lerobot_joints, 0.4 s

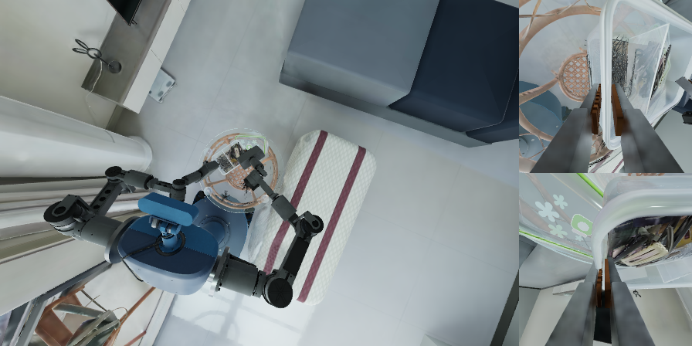R joints 20 76 -71 -116 -42 10, 494 -79 97, 33 46 -83, -79 61 2, 2. L joints -7 80 -97 -24 72 -146, 354 52 93, 44 -26 -86, 68 -52 51, 9. Camera 359 -211 1168, 3 1 -100, 32 -95 0
{"right_j1.pos": 20.3, "right_j2.pos": 75.6, "right_j3.pos": -71.1, "right_j4.pos": -116.0, "right_j5.pos": -42.2, "right_j6.pos": 9.7, "right_grip.pos": 3, "left_j1.pos": -7.0, "left_j2.pos": 79.8, "left_j3.pos": -96.8, "left_j4.pos": -24.2, "left_j5.pos": 71.8, "left_j6.pos": -145.7, "left_grip.pos": 14}

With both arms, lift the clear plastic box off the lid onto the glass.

{"right_j1.pos": 18.8, "right_j2.pos": 75.7, "right_j3.pos": -74.2, "right_j4.pos": -119.8, "right_j5.pos": -42.9, "right_j6.pos": 13.0, "right_grip.pos": 0, "left_j1.pos": -3.6, "left_j2.pos": 77.6, "left_j3.pos": -101.2, "left_j4.pos": -20.2, "left_j5.pos": 74.2, "left_j6.pos": -147.6, "left_grip.pos": 5}
